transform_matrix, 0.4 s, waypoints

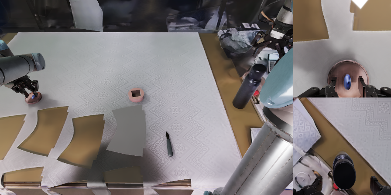R 629 -501 293, 0 0 -100, 70 72 0, 87. L 658 644 34, 0 0 -100, -15 99 0, 42. Camera 3 -4 760, 66 1 -75, 1 -100 0
right matrix: -0.717 0.697 0.000 0.629 0.697 0.717 0.000 -0.501 0.000 0.000 -1.000 0.293; gripper: 0.087
left matrix: -0.988 -0.152 0.001 0.658 -0.152 0.988 0.001 0.644 -0.001 0.001 -1.000 0.034; gripper: 0.042

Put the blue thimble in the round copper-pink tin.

left matrix: -0.988 -0.152 0.001 0.658 -0.152 0.988 0.002 0.643 -0.002 0.002 -1.000 0.026; gripper: 0.002
